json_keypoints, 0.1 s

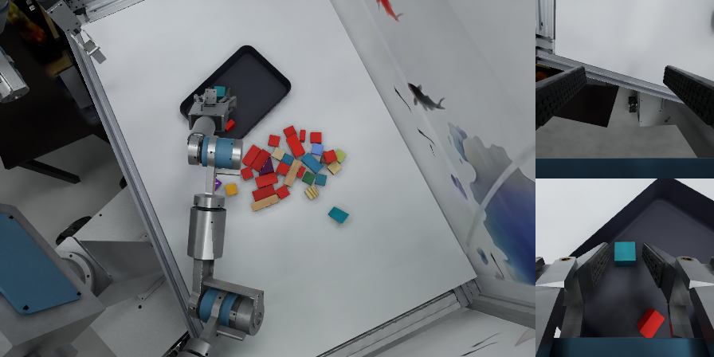R 575 120 47, 47 43 -77, 67 -74 0, 44. L 411 390 159, -1 -1 -100, -5 -100 1, 92. Camera 379 -265 1096, 11 12 -99, 70 -71 0
{"right": {"points": [518.5, 68.0, 138.9, 553.6, 143.5, 46.7, 596.7, 96.0, 46.6]}, "left": {"points": [412.2, 392.1, 278.7, 408.5, 334.3, 159.4, 414.4, 446.6, 157.9]}}

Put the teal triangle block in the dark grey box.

{"right": {"points": [517.6, 68.4, 150.2, 552.7, 144.2, 58.0, 596.7, 95.5, 58.0]}, "left": {"points": [414.1, 392.0, 280.5, 410.5, 334.2, 161.3, 416.3, 446.5, 159.8]}}
